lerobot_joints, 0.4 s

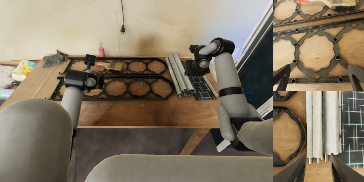R joints -19 8 3 -102 34 89 19, 610 -208 139, 48 4 -88, 6 -100 -1, 38. L joints 5 21 7 -132 8 74 -2, 562 288 130, 74 13 -67, -2 -98 -21, 89. Torso joints 594. Base. Camera 64 58 579, 69 1 -72, 2 -100 0
{"right_j1.pos": -18.8, "right_j2.pos": 8.3, "right_j3.pos": 3.3, "right_j4.pos": -102.4, "right_j5.pos": 34.0, "right_j6.pos": 89.4, "right_j7.pos": 19.0, "right_grip.pos": 42, "left_j1.pos": 5.3, "left_j2.pos": 21.3, "left_j3.pos": 6.6, "left_j4.pos": -132.0, "left_j5.pos": 8.0, "left_j6.pos": 73.8, "left_j7.pos": -1.5, "left_grip.pos": 99, "t1.pos": 593.8, "forward.pos": 0.0, "left.pos": 0.0, "turn_left.pos": 0.0}

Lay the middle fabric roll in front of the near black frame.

{"right_j1.pos": -18.8, "right_j2.pos": 8.3, "right_j3.pos": 3.3, "right_j4.pos": -102.5, "right_j5.pos": 34.1, "right_j6.pos": 89.4, "right_j7.pos": 19.0, "right_grip.pos": 42, "left_j1.pos": 5.3, "left_j2.pos": 21.3, "left_j3.pos": 6.6, "left_j4.pos": -132.0, "left_j5.pos": 8.1, "left_j6.pos": 73.8, "left_j7.pos": -1.5, "left_grip.pos": 99, "t1.pos": 593.8, "forward.pos": 20.0, "left.pos": 0.3, "turn_left.pos": 0.0}
